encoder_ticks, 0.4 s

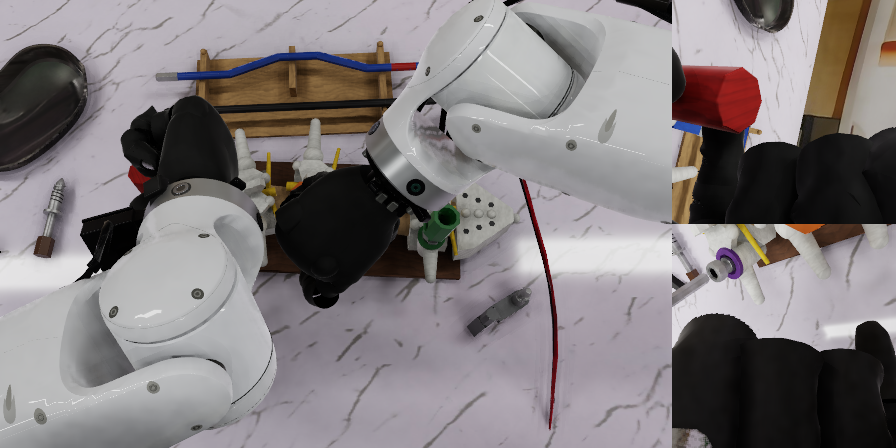R joints -24 -58 0 -90 -112 -47 -44, 346 13 123, 12 -2 -99, 41 -91 7, 42, tips -25 -113 211, -14 -165 206, -24 -125 103, -9 -127 94, 10 -120 89. L joints 69 -55 -31 -125 112 -11 -83, 388 175 185, 6 63 -78, 99 -15 -5, 20, tips -3 144 195, 3 163 185, -15 136 94, 0 135 82, 16 127 79. Camera 151 -2 700, 35 2 -93, 0 -100 -2
1770,1390,2048,1028,773,1514,1542,42,-25,-113,211,-14,-165,206,-24,-125,103,-9,-127,94,10,-120,89,2828,1417,1695,625,3324,1926,1100,20,-3,144,195,3,163,185,-15,136,94,0,135,82,16,127,79

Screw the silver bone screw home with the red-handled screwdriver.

1770,1390,2048,1028,773,1514,1542,45,-25,-113,211,-14,-165,206,-24,-125,103,-9,-127,94,10,-120,89,2841,1375,1673,646,3338,1917,1076,3,-4,144,195,3,163,185,-15,136,94,0,136,82,16,127,79
